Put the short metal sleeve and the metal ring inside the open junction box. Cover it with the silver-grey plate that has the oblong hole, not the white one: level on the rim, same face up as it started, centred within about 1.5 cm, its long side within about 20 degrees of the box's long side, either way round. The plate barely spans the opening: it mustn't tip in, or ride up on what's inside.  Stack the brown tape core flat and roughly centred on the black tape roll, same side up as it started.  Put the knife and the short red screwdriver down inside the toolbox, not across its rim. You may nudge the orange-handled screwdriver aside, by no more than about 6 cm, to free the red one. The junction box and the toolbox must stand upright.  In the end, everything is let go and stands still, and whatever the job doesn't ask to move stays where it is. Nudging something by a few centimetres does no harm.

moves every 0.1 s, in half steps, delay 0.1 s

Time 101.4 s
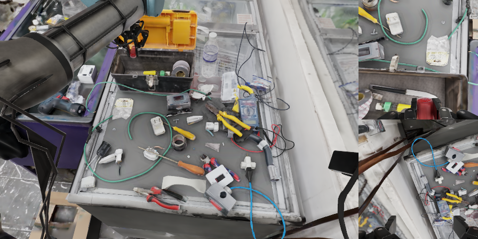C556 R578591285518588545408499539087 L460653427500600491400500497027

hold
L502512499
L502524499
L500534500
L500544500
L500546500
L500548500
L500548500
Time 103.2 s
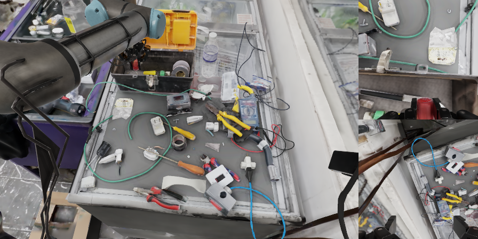C556 R578591285518588545408499539087 L460671427500600491400500497027

L502550499
L499550498
L499550498
L499550498
L500552500
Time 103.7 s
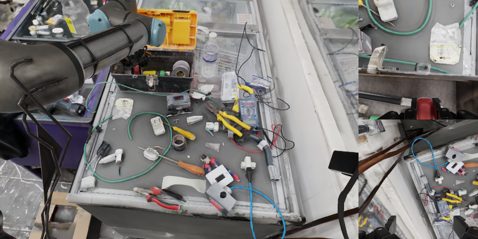C556 R578591285518588545408499539087 L460678427500600491400500497027

L500552500
L502552499
L502552499
L501550498
L499544498
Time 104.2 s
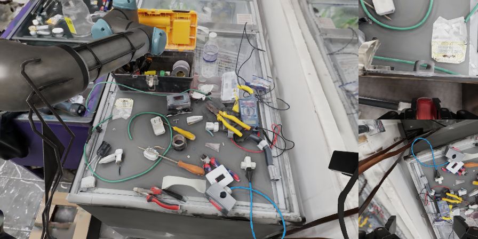C556 R578591285518588545408499539087 L460685427500600491400500497027

L499540498
L500528500500500500514
L500518500500500500510
L500510500500500500510
L500506500500500500510
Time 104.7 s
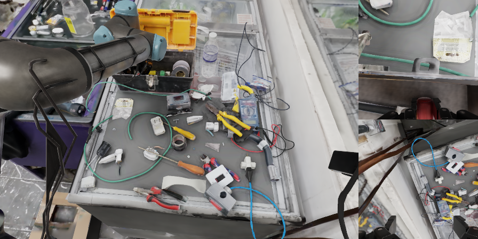C556 R578591285518588545408499539087 L460690427500600491400500497030

L499504498500500500506
hold
hold
hold
hold
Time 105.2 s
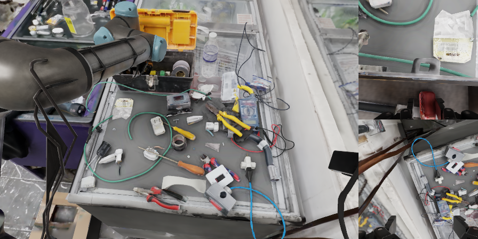C556 R578591285518588545408499539087 L460690427500600491400500497036

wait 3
L502486501
L502474501
L502462501
L502452501
L501446502
L501446502
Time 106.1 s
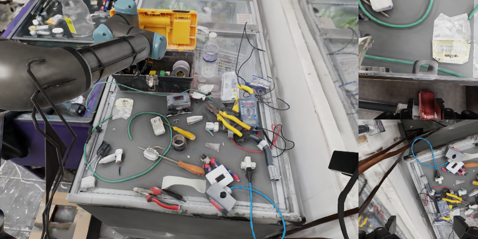C556 R578591285518588545408499539087 L460687427500600491400500498036

L501444502
L501450502
L501450502
L501450502
L501448502
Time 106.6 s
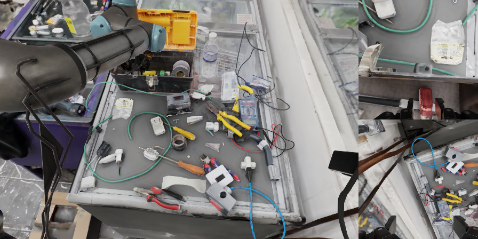C556 R578591285518588545408499539087 L460680427500600491400500498036

L501446502
L501444502
L501444502
L501444502
L501450502
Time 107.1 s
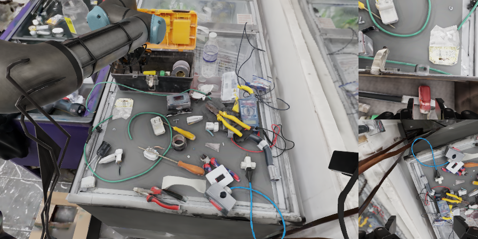C556 R578591285518588545408499539087 L460673427500600491400500498036

L501450502500500500540
L501450502500500500540
L501448502502500499540
L501446502502500499540
L501444502502500499538
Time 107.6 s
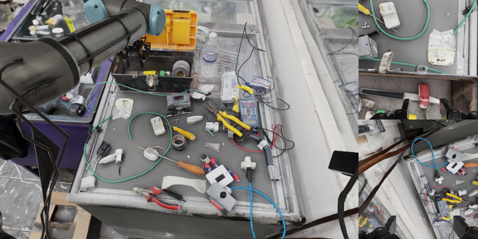C556 R578591285518588545408499539087 L460666427500600491400500498063

L501444502502500499524
L501444502500500500511
L501450502500500500511
L500462500
L500474500
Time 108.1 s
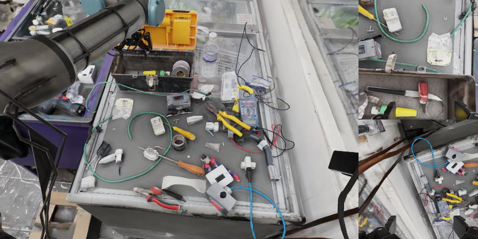C556 R578591285518588545408499539087 L460659427500600491400500498088

L500482500
L500488500
L501492502
L501494502
L501496502
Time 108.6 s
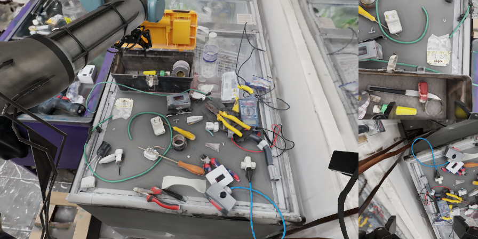C556 R578591285518588545408499539087 L460657427500600491400500498088

hold
hold
hold
hold
hold
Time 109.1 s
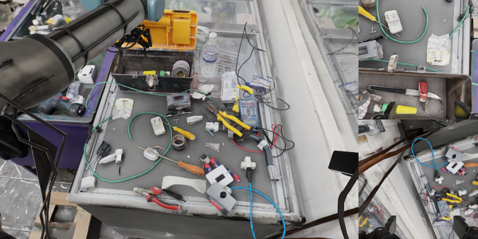C556 R578591285518588545408499539087 L460656427500600491400500498088

hold
hold
hold
hold
hold
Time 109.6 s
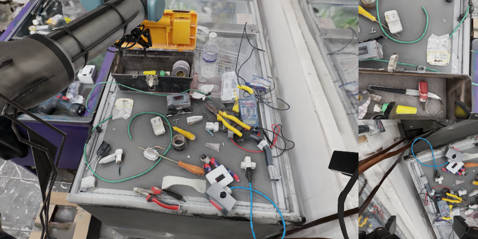C556 R578591285518588545408499539087 L460656427500600491400500498088

hold
hold
hold
hold
hold
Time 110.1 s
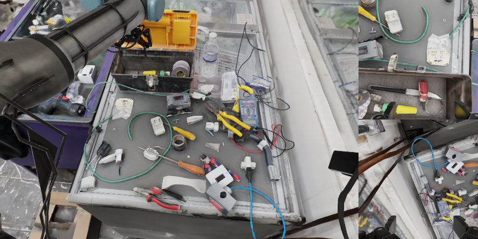C556 R578591285518588545408499539087 L460656427500600491400500498088

done
